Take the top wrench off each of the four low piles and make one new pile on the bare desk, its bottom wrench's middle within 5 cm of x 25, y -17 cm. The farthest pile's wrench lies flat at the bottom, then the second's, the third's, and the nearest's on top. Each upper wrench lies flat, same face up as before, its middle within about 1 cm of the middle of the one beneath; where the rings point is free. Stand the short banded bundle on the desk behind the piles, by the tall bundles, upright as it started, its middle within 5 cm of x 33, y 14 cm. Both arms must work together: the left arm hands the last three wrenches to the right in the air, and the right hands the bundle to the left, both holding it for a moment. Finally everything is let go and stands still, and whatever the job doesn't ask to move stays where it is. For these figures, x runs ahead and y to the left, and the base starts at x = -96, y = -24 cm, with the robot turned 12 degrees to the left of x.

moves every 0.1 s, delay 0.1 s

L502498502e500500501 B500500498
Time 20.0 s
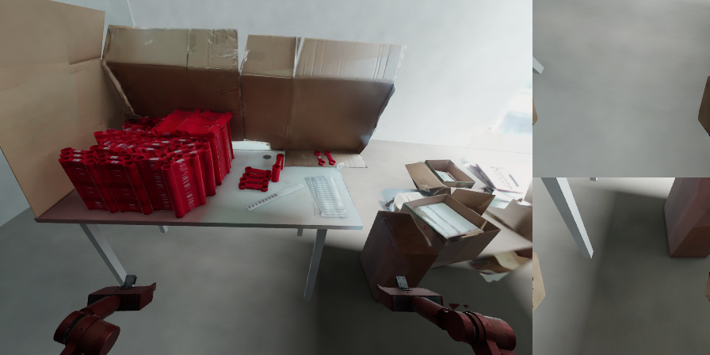C536 R604689355502573569600499498074e606642233 L397687355499572570600500501074e391641233 E500536

L507491508502503500500e498499505
L516482516504506499500e496498511
L525473523505507498500e495496517
L533464528507510498500e494494523
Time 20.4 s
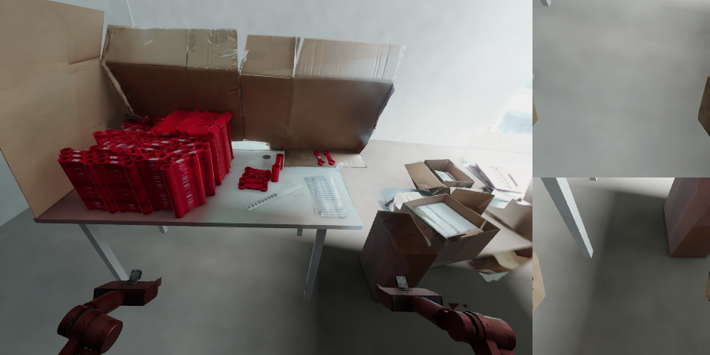C536 R604689355502573569600499498074e606642233 L404681360506569572600497495074e390640238 E500536

L541456530508513498500e492492527
L548450530508514497500e491489532
L554444528509517498500e491486535
L559439523510519499500e490483538
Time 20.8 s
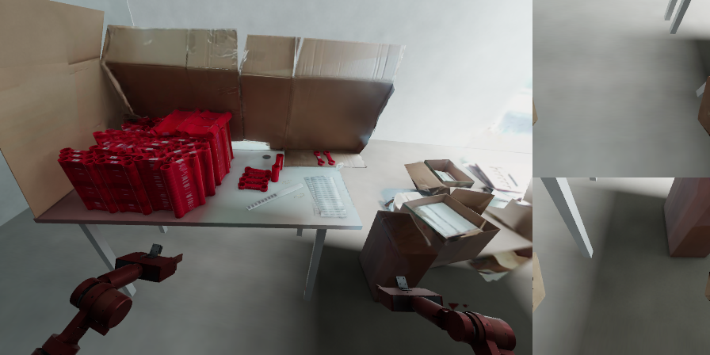C536 R604689355502573569600499498074e606642233 L426660373525559576596495472074e387635251 E500536

L563437517510520499500e489479540
L564438510510522500500e489475541
L565439502509523501500e489470542
L563444493508523503500e489466541
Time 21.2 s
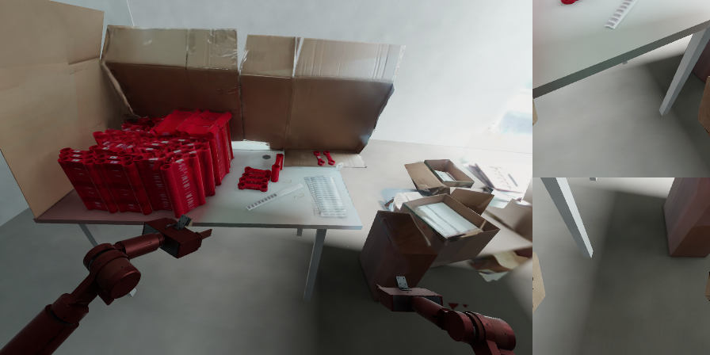C536 R604689355502573568600499498074e606642233 L458630376554548569578502438074e382623270 E500536

L559450484508523505500e489463539
L554456478507523506500e489459538
L546466473506523508500e489455535
L538476468504522509500e489452531
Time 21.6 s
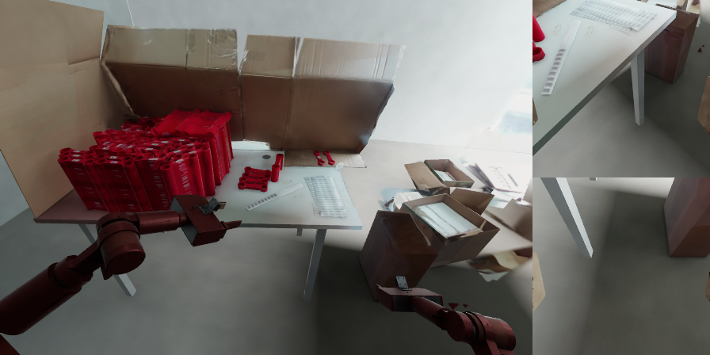C536 R604689355502573568600499498074e606642233 L480615367569548554554515417074e379607284 E500536

L528484467502520510500e489450527
L519491468502518511500e490448524
L509497469500516511500e490448519
L500501471498514512500e490447515
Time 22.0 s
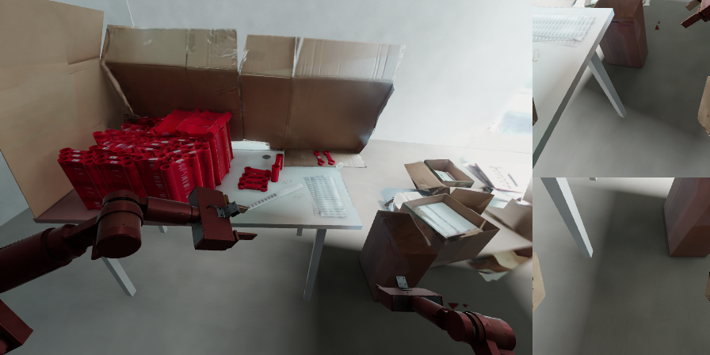C536 R604689355502573568600499498074e606642233 L490611352573559533524522406074e375586295 E500536

L492504474497511512500e491448511
L484507476496509512500e490449506
L479505480495507511500e490451503
L475505483495505510500e491453499
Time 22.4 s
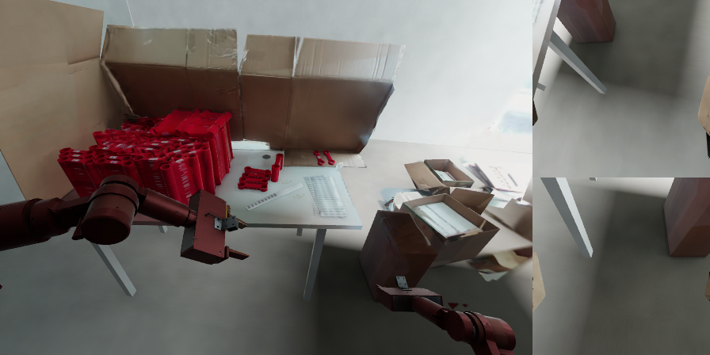C536 R604689355502573568600499498074e605642233 L484614340565574518505519402074e371564299 E500536

L473504486495503508500e491456496
L472501488494501507500e491460494
L471500490494499506500e493463493
L474497492494498505500e493466491
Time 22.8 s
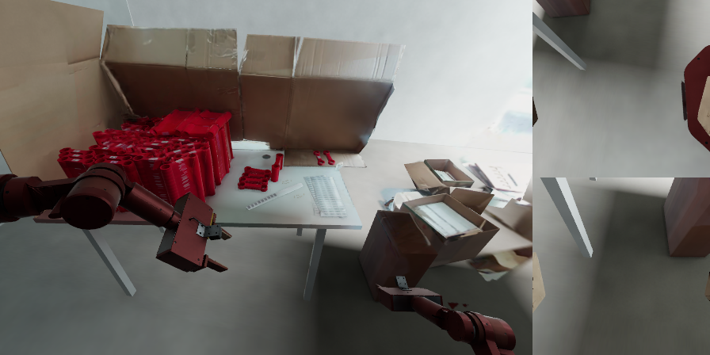C536 R604689355502573568600499498074e605642233 L473615334557582509500511401074e368546297 E500536

L476495494495497504500e494470491
L478495495496497503500e494474490
L481495496496497502500e495478491
L485494496496497501500e495482492
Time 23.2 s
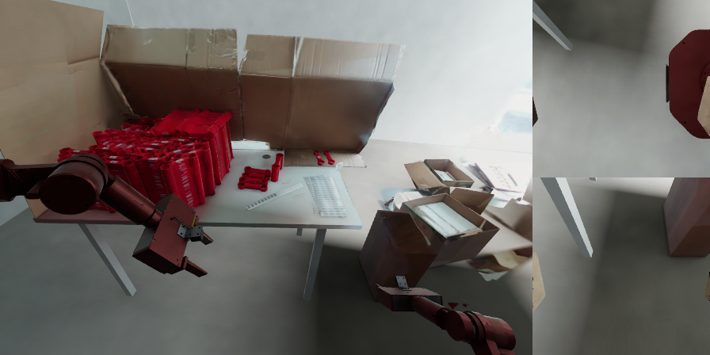C536 R604689355502573568600499498074e605642233 L463614331552585504504503400074e366535294 E500536

L488495497497498500500e496487493
L491497499499498500500e496491495
L495498500e498495497
L498499501e499498499
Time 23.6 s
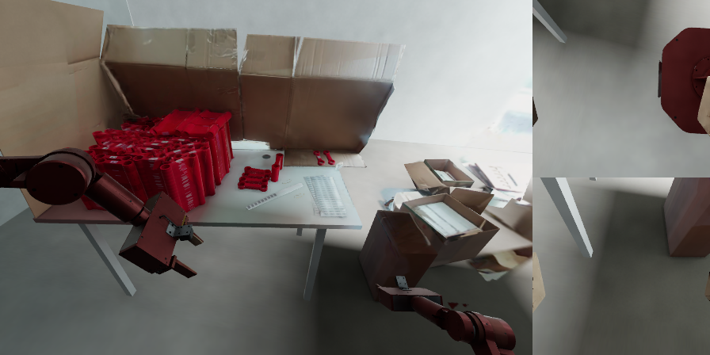C536 R604689355502573568600499498074e605642233 L460612329551586503506500400074e364530291 E500536

hold
hold
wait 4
R494497499 L506500496
R489494497 L511500492
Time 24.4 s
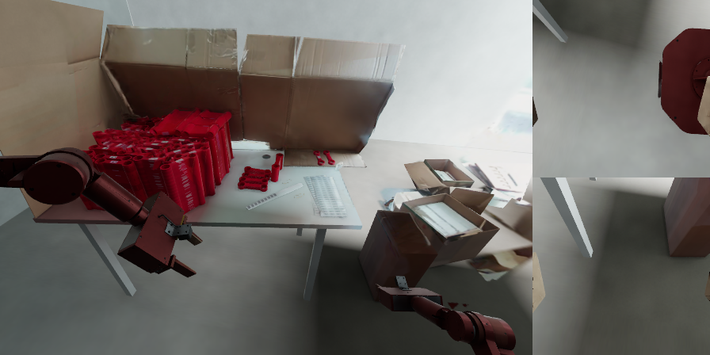C536 R604689355502573569600499498074e604642233 L460612329551586504507500400074e365528291 E500536

R477487493499501500500 L519500487
R466481490498502500500 L525500482
R452475488497502501500 L527500480499500500500
R444470485497502501500 L527500481
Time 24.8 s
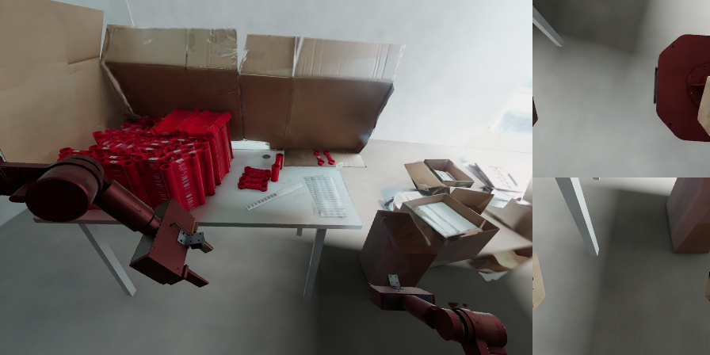C536 R589681350503575566600500495074e594642233 L470612322551586503507499400074e371525293 E500536

R439467484497502500500 L520500485
R438465484498503500500 L514499490
R436466483497503501500 L507500495
R436465484497502501500
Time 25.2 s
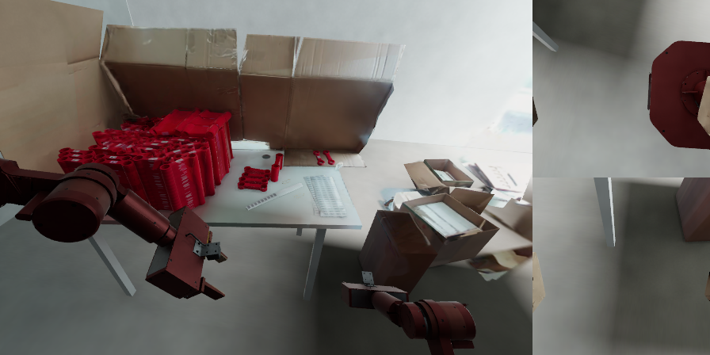C536 R563667343506578562600500491074e574640235 L477612317551586503507499400074e377521293 E500536

R438464485497502500500
R437464484497502500500e469486519
R437465484498502501500e475485523
R441465485498502500500
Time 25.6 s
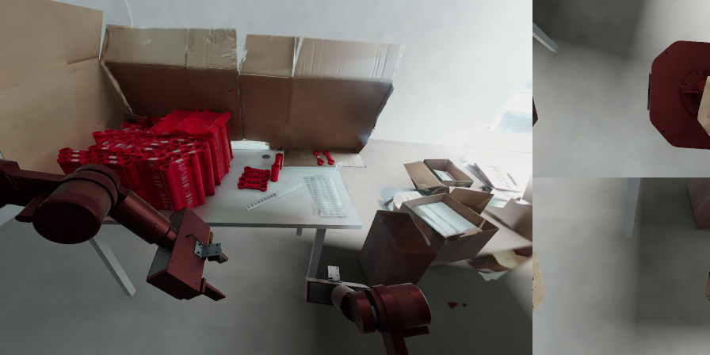C536 R537651336508580559599500486074e558633241 L477612317551586503507499400074e378521293 E500536

R450471487498502500500
R458475490499501501500e489485529
R473484493e502492530
R485489497500500499500 Le497505502
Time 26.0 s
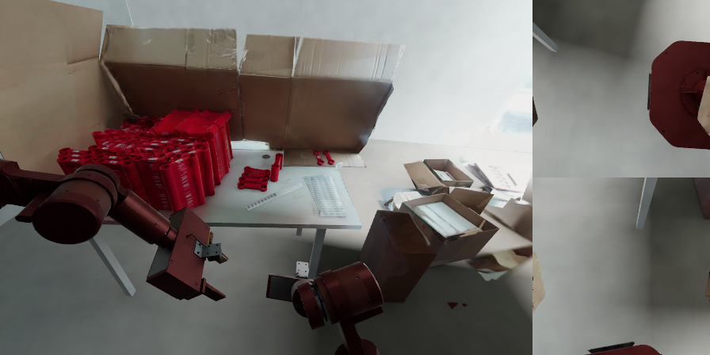C536 R518640331509582557599501484074e550627249 L477612317551586503507499400074e378521293 E500536

R494495499 Le497505502
R498499500e502499506
Re504500506
hold
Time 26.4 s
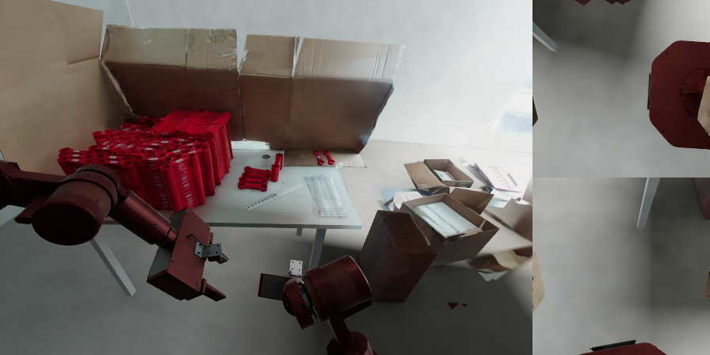C536 R517639331509582557599500484074e550626252 L477612317551586503507499400074e377522294 E500536

hold
B505501500
B510501500
B515502499
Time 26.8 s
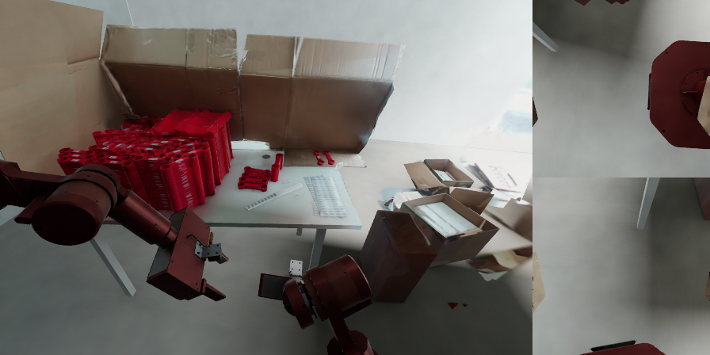C536 R517639332509582557599500484074e551626254 L477612318551586503507500400074e377522295 E500536

B518503499
B519503499
B519503499
B519503499
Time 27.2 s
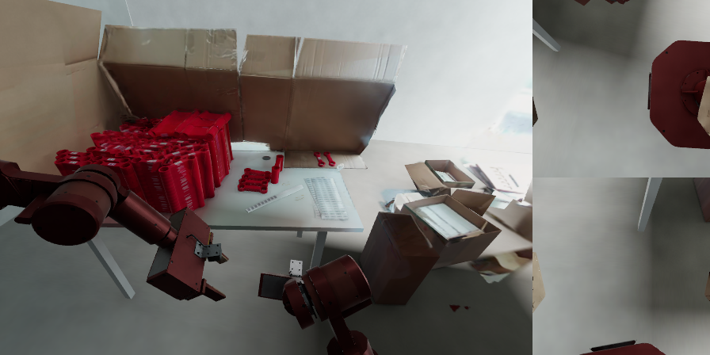C536 R516641331509582557599500484074e550627253 L476614318551586503507500400074e376523294 E500536

B519504498
B520504498
B520504498
B520504499
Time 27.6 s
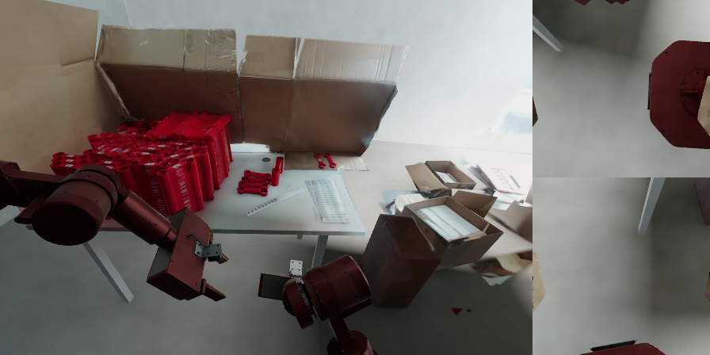C536 R518641332509582557599500485074e552628254 L478614318551586503507500400074e378524294 E500536

B519503499
B519503499
B519503498
B519504498
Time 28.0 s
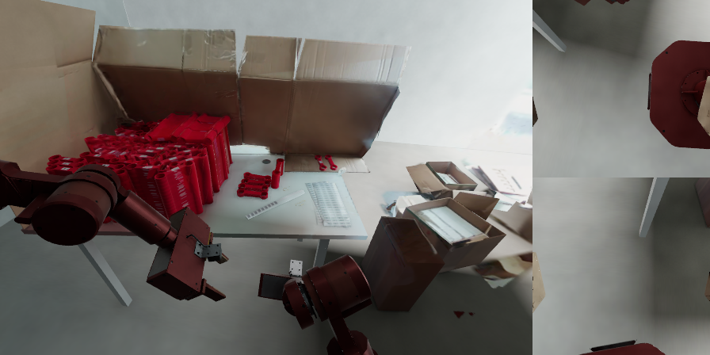C536 R517642332509582557599500484074e551629254 L477615319551586503507500400074e377525295 E500536

B519504498
B519504498
B520504499
B520503499
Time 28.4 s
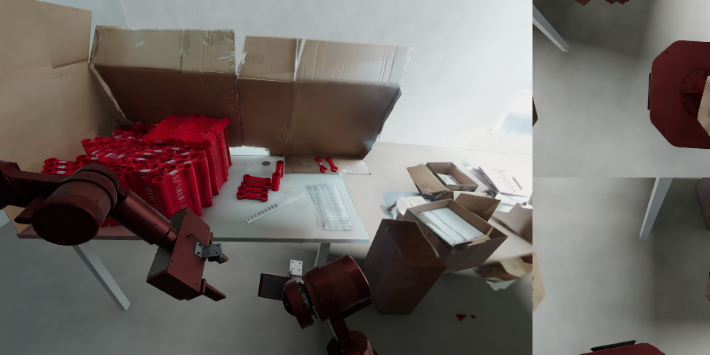C536 R521643335509582557599500484074e555629257 L481615321551586503507500400074e381525298 E500536

B520503499
B519503498
B519504498
B519504498
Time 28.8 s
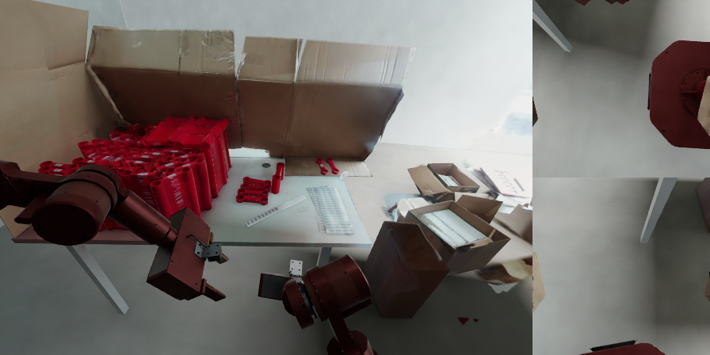C536 R519641332509582557599500484074e553627255 L479614319551586503507500400074e379523295 E500536

B519504498
B520504499
B520503499
B520503499
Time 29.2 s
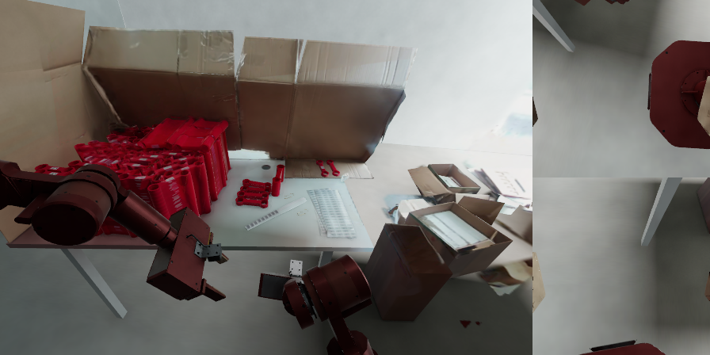C535 R517639332509582557599500485074e551625254 L477611318551586503507500400074e377521294 E500536

B519503498
B519504498
B519504498
B519504498
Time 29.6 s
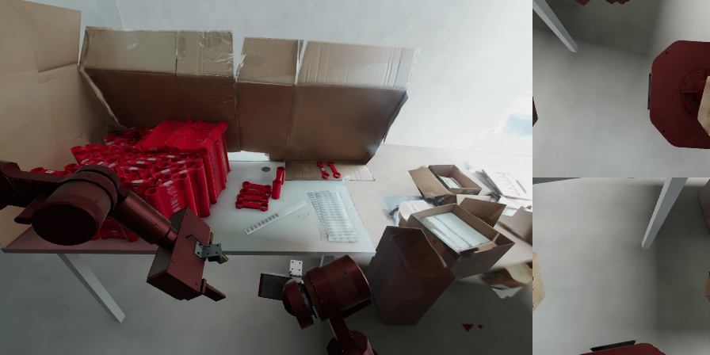C536 R519641332509582557599500484074e553627254 L479613319551586503507500400074e379523295 E500536

B519504499
B519503499
B519503498
B520503498
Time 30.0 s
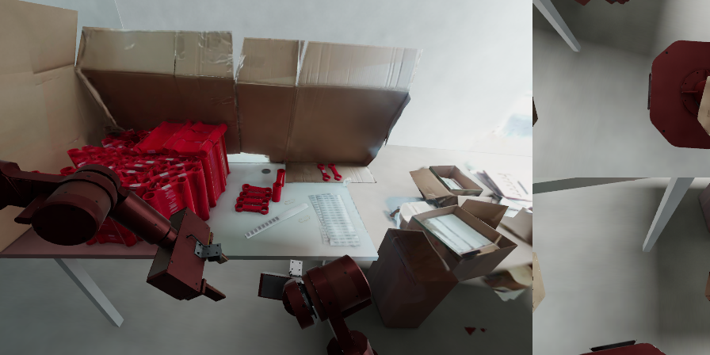C536 R517640331509582557599500484074e550626252 L477613317551586503506500400074e377522294 E500536

B520504498
B520504499
B519504498
B519504498
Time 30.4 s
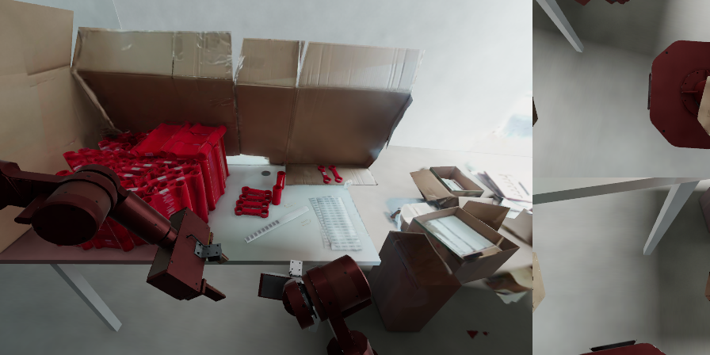C535 R516639332509582557599500484074e550625254 L476611319551586503506500400074e376521296 E500536

B519503498
B519503499
B520503499
B520504498
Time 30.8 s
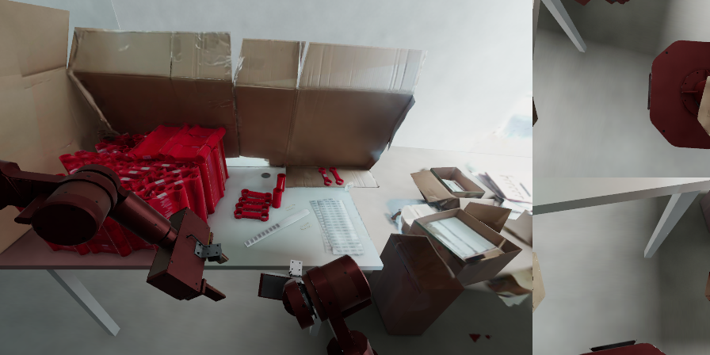C536 R519641330509582557599500484074e552627252 L479614316551586503507500400074e379524293 E500536

B520504498
B519504498
B519504499
B519504499
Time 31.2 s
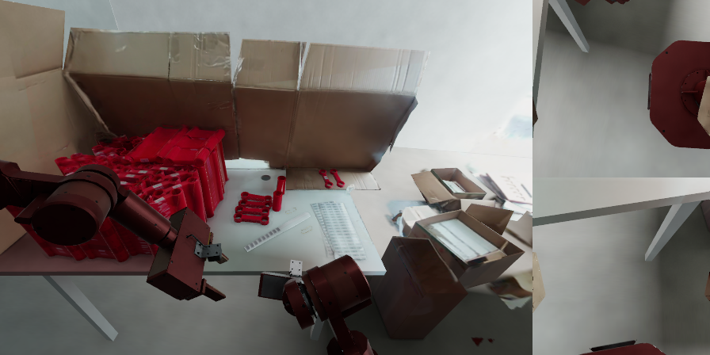C535 R517638338509582557599500484074e551624260 L477611325551586503506500400074e378521302 E500536

B519503498
B519503498
B519503498
B519504499
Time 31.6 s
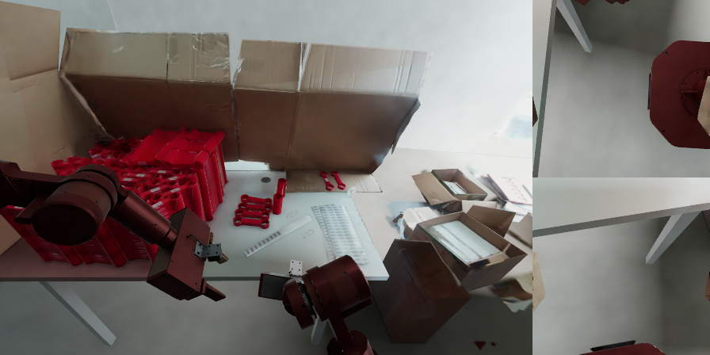C536 R518640329509582557599500484074e551627251 L478613316551586503507500400074e378523293 E500536

B519504499
B520504498
B520504498
B520503498
